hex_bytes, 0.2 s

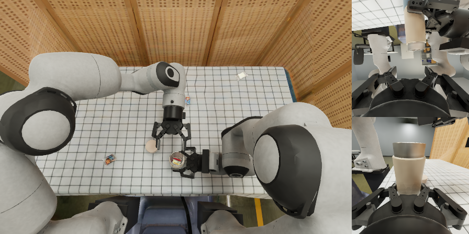R -11 790 92, -96 26 9, 9 0 100, 60. L -25 629 119, -6 15 -99, 99 -8 -7, 85. Camera 854, -1 93 36, 100 1 0

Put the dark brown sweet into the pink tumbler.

800800800800800800C407EB69979E8978F88A9000
